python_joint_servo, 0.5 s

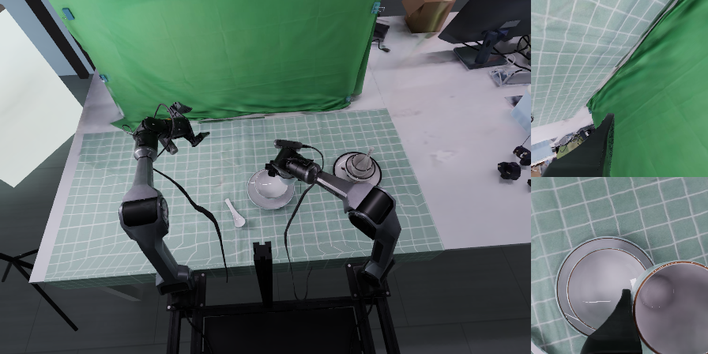R joints 44 105 -85 -27 59 68, 332 -62 140, 36 -10 -93, -25 -97 1, 71. L joints 5 103 -91 -43 49 -89, 494 240 239, 65 -46 -61, 75 53 40, 98. Camera -194 25 1022, 51 -1 -86, -6 -100 -2
right.servo_j([0.775, 1.836, -1.480, -0.468, 1.038, 1.192])
right.gripper.move(0.071)
left.servo_j([0.092, 1.792, -1.587, -0.755, 0.847, -1.546])
left.gripper.move(0.098)

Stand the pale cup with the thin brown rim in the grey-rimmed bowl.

right.servo_j([0.837, 1.980, -1.747, -0.459, 1.167, 1.207])
right.gripper.move(0.050)
left.gripper.move(0.099)
